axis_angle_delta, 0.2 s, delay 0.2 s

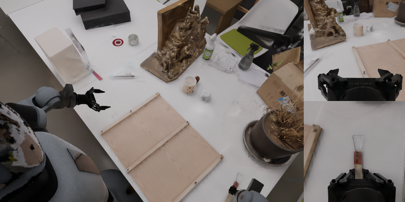R 550 -396 19, 29 8 -95, 25 -97 -1, 19. L 306 354 195, 80 -18 -56, -24 -97 -3, 102. Camera 165 -216 1054, 32 41 -85, 79 -62 0

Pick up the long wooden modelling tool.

right position: -0.2 0.4 5.0; rotation: 0.37 0.91 -0.22 0.3; gripper: 0.0
left rotation: 0.73 0.51 -0.46 0.1
